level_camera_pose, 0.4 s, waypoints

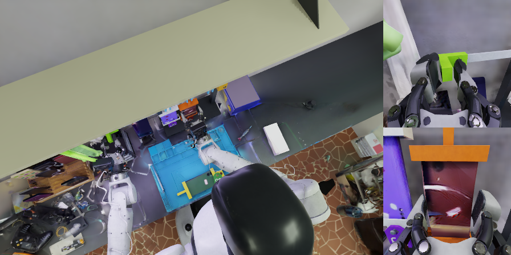R -13 1036 378, -42 -33 84, 90 -1 44, 80. L -335 904 207, -22 -26 94, 97 1 23, 22. Camera 1228, 0 96 27, 100 0 0
R497759344458467584590499544080 L416726302478474594597501523022

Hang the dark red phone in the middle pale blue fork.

R497757345458468585590500544061 L416726302478474594597501523021
